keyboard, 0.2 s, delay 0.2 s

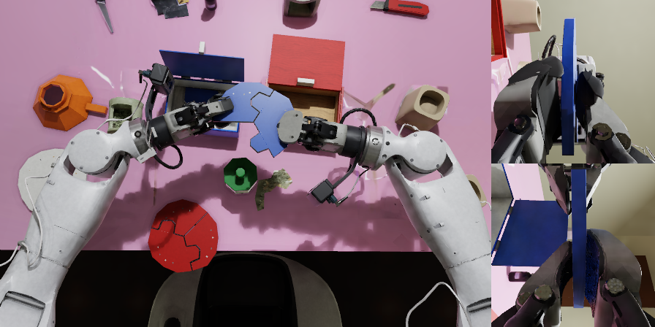R 64 744 196, -98 0 20, 0 -100 0, 7. L -34 747 238, 92 0 38, 0 -100 0, 7. Camera 925, 0 98 17, 100 0 0

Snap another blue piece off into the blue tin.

R> d1 f1 w1 x7 L> r1 k5 j5 x7
